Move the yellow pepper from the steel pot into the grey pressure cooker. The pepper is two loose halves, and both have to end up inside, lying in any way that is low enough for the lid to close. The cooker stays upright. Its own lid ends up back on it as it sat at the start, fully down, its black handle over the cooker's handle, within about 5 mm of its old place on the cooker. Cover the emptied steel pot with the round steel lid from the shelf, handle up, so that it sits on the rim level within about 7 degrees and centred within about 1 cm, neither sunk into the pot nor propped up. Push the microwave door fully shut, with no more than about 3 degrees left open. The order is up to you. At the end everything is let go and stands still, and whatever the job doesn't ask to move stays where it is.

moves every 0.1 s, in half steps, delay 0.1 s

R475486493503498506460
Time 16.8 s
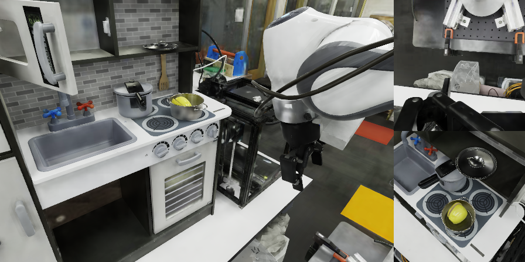C530 R568591356536593500432526431088e640507286

R449472486507494513460
R424456479508492521460
R430458480508492519460
R426452479510494521460
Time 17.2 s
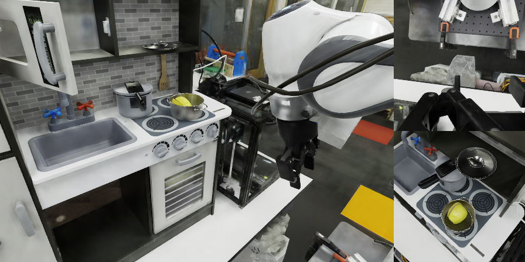C530 R562587354530595503434523429054e640507286

R422452479510494521460
R412448476509494525460
R428456477508496519467
R426454477508496521477
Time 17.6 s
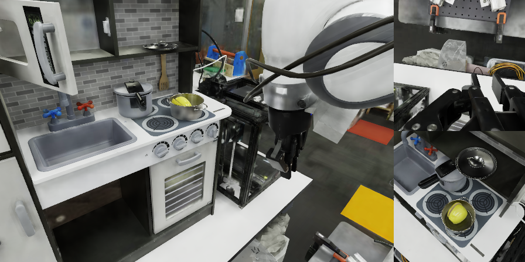C530 R553582352522597508435520427018e641508286

R422452477508494521488
R413448474509494525500
R428456477508496519500
R426456477508494519500
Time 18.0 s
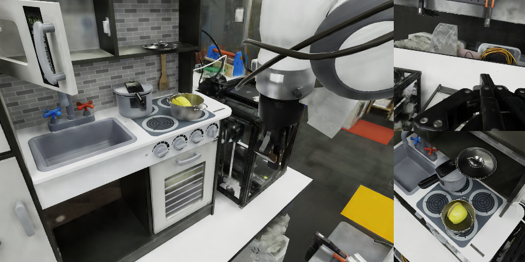C530 R542577349512599512436517425000e642508286

R422454477508494521500
R411448473507494523500
R426456477506496519500
R422456477504494519500
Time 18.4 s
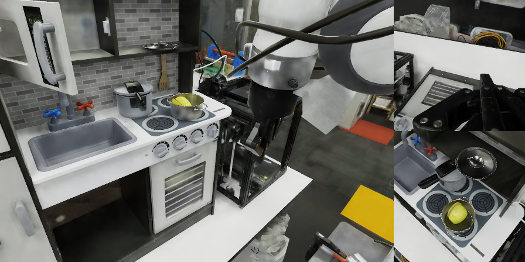C530 R531570346500598518438514423000e642508287

R416454476506494521500
R407450473505492523500
R424460477504494519500
R422458475504494519500
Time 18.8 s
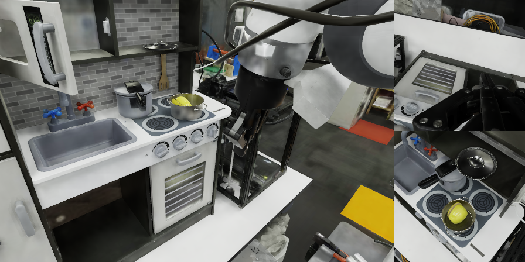C530 R521564344490597522440511421000e641507287

R418454474504494521500
R409448471505494523500
R424458475504494519500
R422456475504494519500
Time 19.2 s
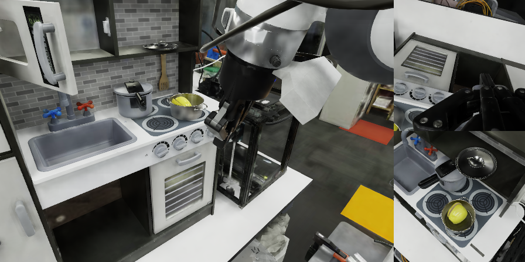C530 R511558341480595525442509419000e639506288

R416454474504494521500
R407448471505492523500
R424458475504494519500
R422458475504494519500
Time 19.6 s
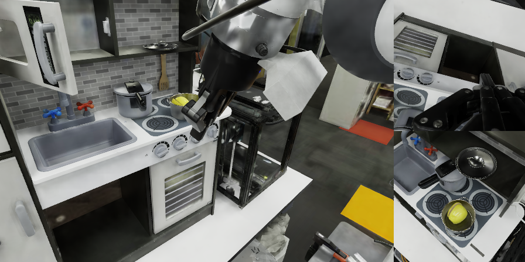C530 R502553338471592527444507417000e637505289

R418454478504494519500
R408448477505492523500
R423456483504494517500
R421456487506496517500
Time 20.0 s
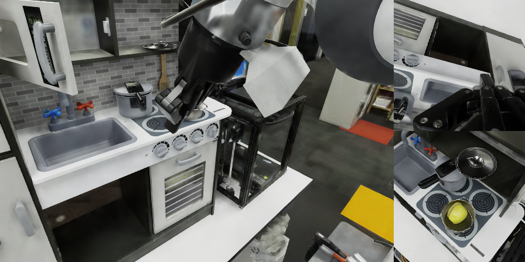C530 R492548334461588527448503415000e634504290

R415454490508496517500
R404450491510496521500
R420458495508498517500
R418460498506500515500
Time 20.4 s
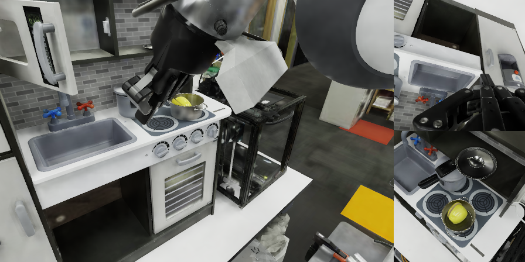C530 R480542331451582529451502413000e629502292

R411458500506500515500
R399452500508500517500
R415460500506500515500
R413464504506502515500
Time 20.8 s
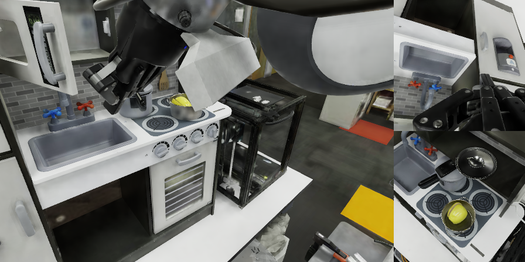C530 R469537330446578532451501413000e622501294

R406464509506502515500
R396460510506504515500
R412466508503502512500
R410468511501504510500
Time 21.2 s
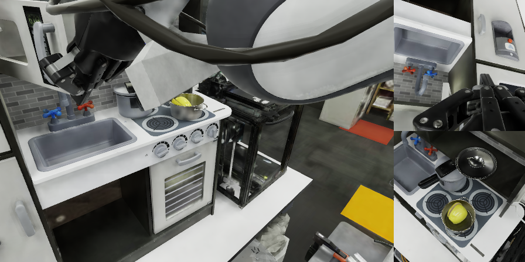C530 R457534331442573535450502413000e614499298

R403468517503504510500
R393466520503506512500
R410470515501504510500
R410472526497504510500
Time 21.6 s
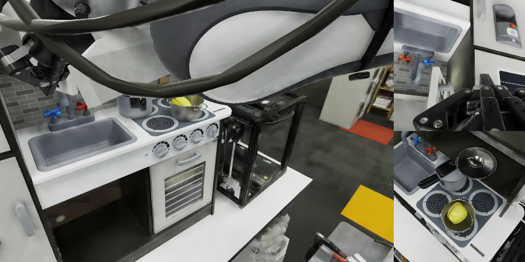C530 R446532333440569539448503415000e604499305

R411472538497504508500
R408474547497504508500
R416478563495504505500
R424484578494502503500
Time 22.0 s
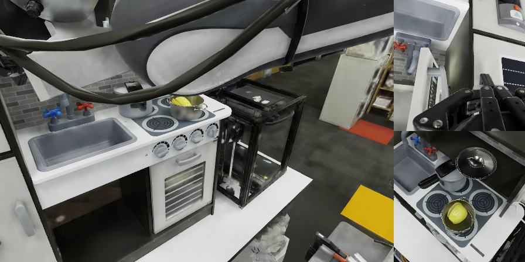C530 R435530339438566542447503415000e594499318

R434486581494502501500
R462488582
R488490583
R511488590
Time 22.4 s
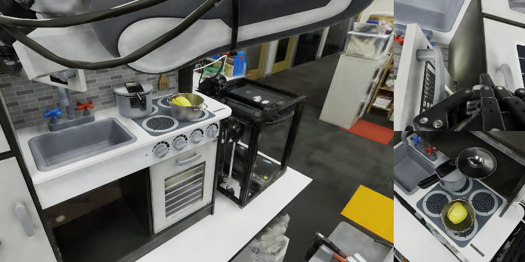C530 R428530350438567541446500416000e588502328

R518484569
R522484569
R529486574
R536488585
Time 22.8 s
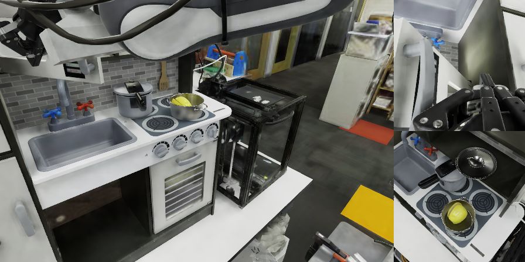C530 R429530361438568540446499416000e588502331

R534490572
R529492576
R525492579
R524494589
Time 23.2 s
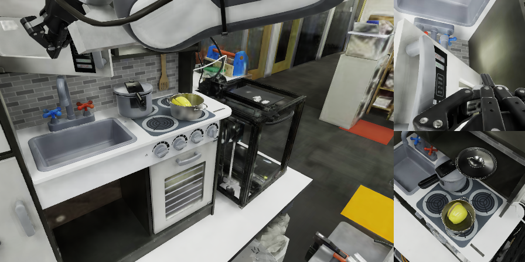C530 R432529373438568539446499416000e589502332

R520494573
R509494576502502500500
R499496578502504502500
R490494587502506502500
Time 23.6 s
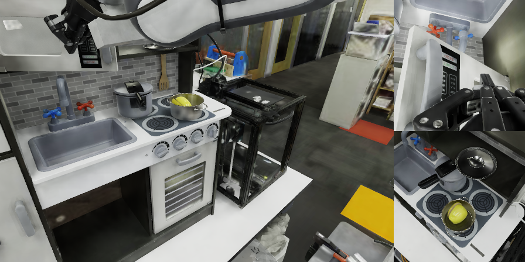C530 R435530386439568542444500417000e590502335

R487490575
R477492578500506502500
R471492577500508500500
R469492571500510498500
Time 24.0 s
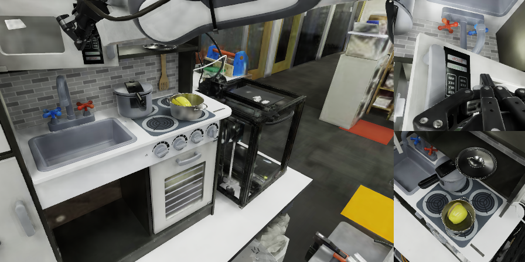C530 R435530396440567544441500419000e587504339

R468494565498510498500
R469496557496510500500
R472494549498510500500
R475494543498510500500
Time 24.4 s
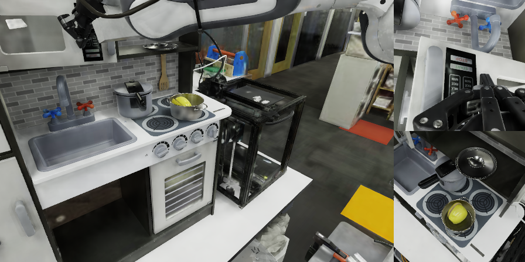C530 R431531405442568546438501421000e582508345

R480492534498508500500
R483490528500506500500
R485488526
R487488527
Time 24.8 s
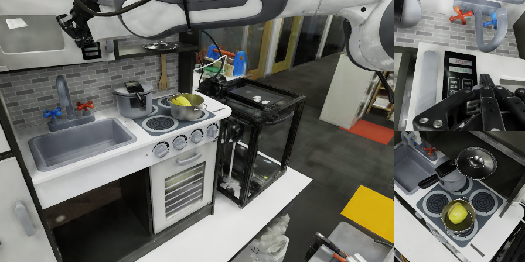C530 R429531409444568546436500423000e578512349

R487490527
R487490527
R489490523
R492490517
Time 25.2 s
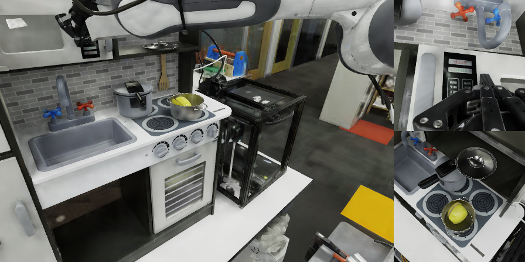C530 R427531411444568547436499423000e576513350

R494490513
R497490510
R499490510
R499490510
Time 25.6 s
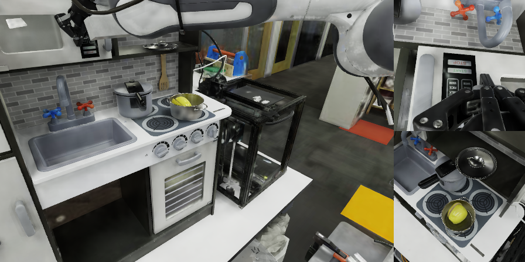C530 R427531412443568547436499423000e575514351

R501490510
R501490510
R501490510
R501490510
R501490510
R499492508
R497494506
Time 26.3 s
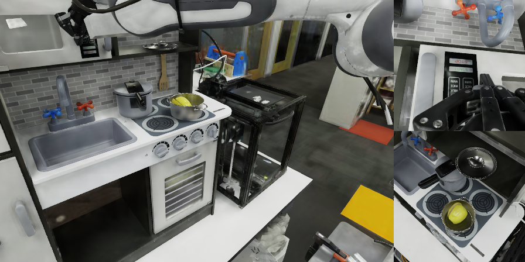C530 R427530413444568547435500424000e575515350

R497496506
R497496506
R497496506
R497496506
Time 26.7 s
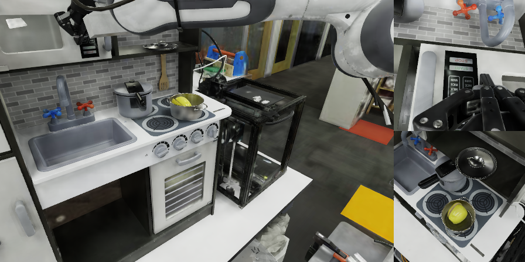C530 R427530413445569548435501424000e575515350

R497496506
R497496506
R497496506
R497496506
R497496506
R497496506
R525502491500500502540
R551506478500500502540
R572510468500500502539
R599528465498506498529
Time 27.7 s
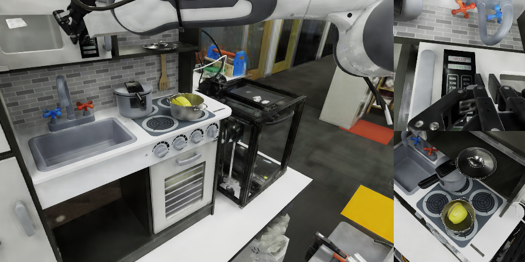C530 R427529412443568547436500423018e576513349

R614546459498510496519
R614558455499512494509
R610578469497520494500
R608594487497528494500
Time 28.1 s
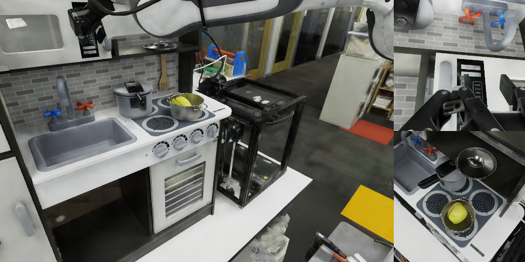C530 R437530410444567548435500424042e585507344

R599598498495532495500
R591602513495534495500
R586600522496538496500
R580596526498536498500
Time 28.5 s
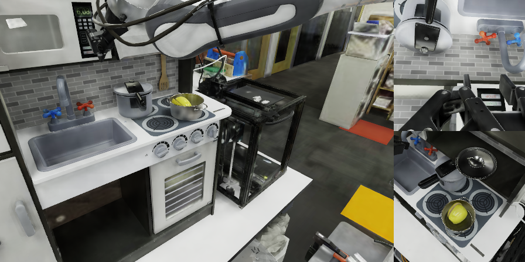C530 R447541412452570554425500433042e590503338

R576592523498536498500
R572586519496532498500
R565576512496530498500
R560566507496526496500
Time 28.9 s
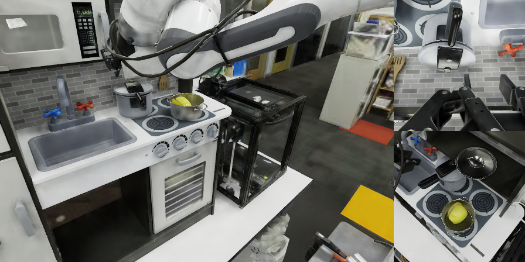C530 R454552418461570559417500445042e590503338

R552554500498522496500
R543548497498518496500
R537546496498514498500
R533544496496512498500
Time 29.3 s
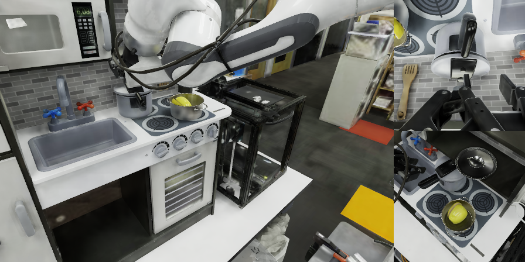C530 R458557421466571562413501452042e590503339

R531546496496512498500
R529544497496510498500
R527546497496510498500
R525544495496510498500
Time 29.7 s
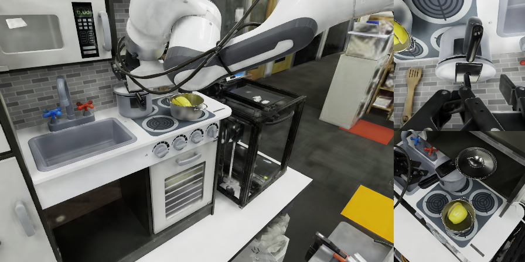C530 R459560422468571563411501453042e590503340

R525540493496510498500
R523534489498508498500
R524528487498508498500
R524526485498506498500
